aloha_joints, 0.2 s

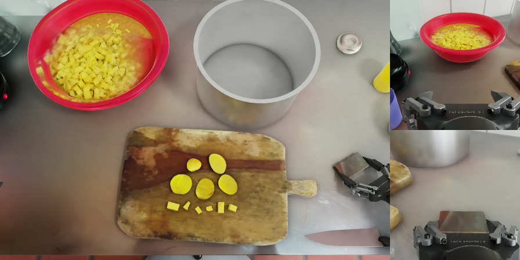R joints -132 31 69 106 47 -6 -33, 360 -424 15, 71 41 -58, 50 -86 0, 83. L joints 142 -52 -113 -121 -51 35 52, 300 467 202, 74 -30 -60, -38 -93 -1, 102. Camera 152 1 873, 34 1 -94, 0 -100 -1
[2.482, -0.910, -1.978, -2.112, -0.893, 0.613, 0.914, 1.00, -2.296, 0.542, 1.210, 1.854, 0.821, -0.109, -0.581, 0.81]

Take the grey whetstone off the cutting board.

[2.478, -0.919, -1.972, -2.137, -0.896, 0.622, 0.897, 1.00, -2.296, 0.544, 1.207, 1.854, 0.819, -0.107, -0.580, 1.00]
